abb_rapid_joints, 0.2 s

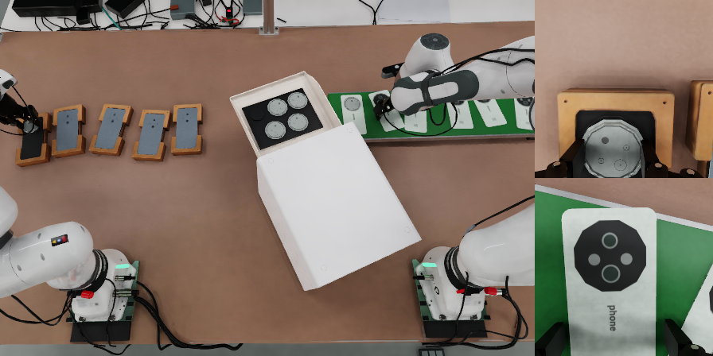R joints -3 22 14 -128 -11 149 4, 530 -419 49, 0 0 -100, 26 -97 0, 88. L joints 21 34 13 -109 -11 142 30, 518 886 40, 0 1 -100, 19 -98 -1, 52. Camera -76 3 1047, 35 2 -94, -1 -100 -2
T_ROB_R: MoveAbsJ [-3.4,21.6,14.2,-128.3,-11.0,148.9,4.2], vmax, fine, tool0;
T_ROB_R: g_MoveTo 88.3;
T_ROB_L: MoveAbsJ [20.7,34.2,13.2,-108.9,-10.5,142.2,30.0], vmax, fine, tool0;
T_ROB_L: g_MoveTo 52.1;

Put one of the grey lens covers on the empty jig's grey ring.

T_ROB_R: g_MoveTo 88.6;
T_ROB_L: MoveAbsJ [20.7,33.8,13.2,-109.2,-10.5,142.2,30.0], vmax, fine, tool0;
T_ROB_L: g_MoveTo 41.2;
